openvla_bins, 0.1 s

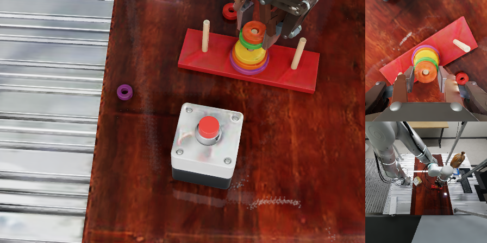R 92 -114 600, 1 45 89, -70 -63 33, 34. Camera 552, 0 -45 -89

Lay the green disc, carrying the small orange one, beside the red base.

131 131 120 128 128 128 0
